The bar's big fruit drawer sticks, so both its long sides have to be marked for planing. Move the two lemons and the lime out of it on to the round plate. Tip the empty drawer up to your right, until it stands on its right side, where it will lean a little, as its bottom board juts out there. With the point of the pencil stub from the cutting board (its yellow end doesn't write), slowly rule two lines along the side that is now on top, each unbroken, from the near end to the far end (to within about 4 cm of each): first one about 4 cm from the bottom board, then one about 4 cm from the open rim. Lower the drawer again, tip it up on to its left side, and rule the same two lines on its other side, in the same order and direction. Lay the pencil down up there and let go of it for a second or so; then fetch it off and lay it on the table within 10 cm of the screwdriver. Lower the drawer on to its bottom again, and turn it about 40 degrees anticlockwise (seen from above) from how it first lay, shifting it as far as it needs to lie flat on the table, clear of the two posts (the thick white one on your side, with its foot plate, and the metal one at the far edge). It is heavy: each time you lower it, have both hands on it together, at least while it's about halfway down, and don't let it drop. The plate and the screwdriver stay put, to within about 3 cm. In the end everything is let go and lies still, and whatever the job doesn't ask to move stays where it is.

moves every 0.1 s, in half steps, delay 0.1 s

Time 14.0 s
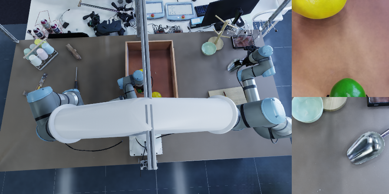C573 R682851426494598516600506503088 L482899390500600500594500465053

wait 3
L494486502
L480446508500498502490
L456390512
L426330512500496504490
L396282505500494504490
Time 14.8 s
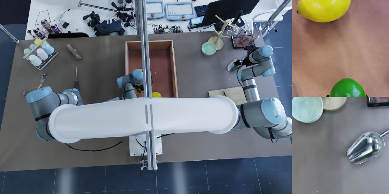C573 R682851426494598516600506503088 L480893391500600500594500465053

L410318502
L394304489
L388308475500496502490
L386316467
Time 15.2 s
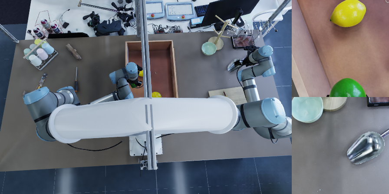C573 R682851426494598516600506503088 L469869392498600500595501467053

L400348467500496502490
L428396474
L454438484
L474468490
